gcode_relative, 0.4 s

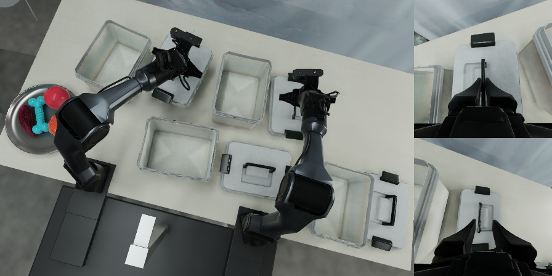R 446 -309 150, 50 -11 -86, 17 -96 22, 33. L 426 114 153, 48 10 -87, -12 -98 -18, 9. Camera 3 -49 981, 24 0 -97, 29 -95 7

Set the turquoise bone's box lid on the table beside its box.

T1 G91 G1 X0.0 Y0.0 Z0.0 A0.0 B0.0 C0.0 S34.1
T2 G91 G1 X-1.7 Y3.9 Z-58.2 A0.0 B0.0 C0.0 S0.0
